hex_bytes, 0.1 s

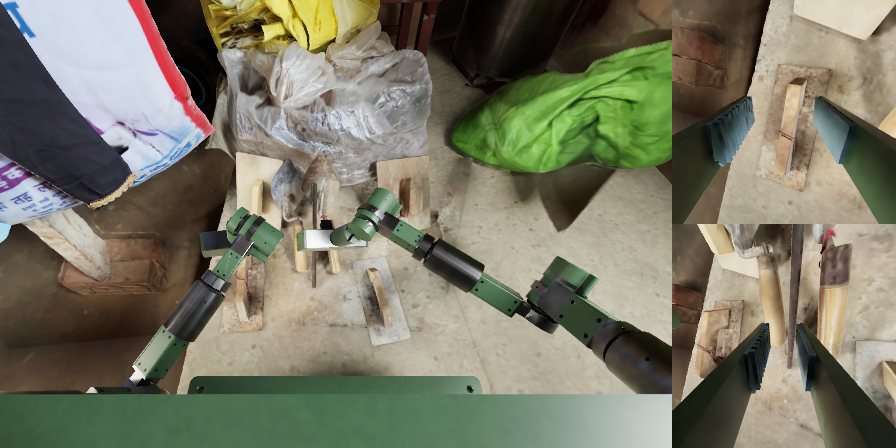R -49 732 457, -35 85 41, 94 28 21, 24. L -264 738 440, -29 91 30, 94 21 28, 55. Base. Camera 875, 0 81 58, 100 0 0

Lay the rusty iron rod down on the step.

800800800800800800B9080080080080080080060283E80E7FC
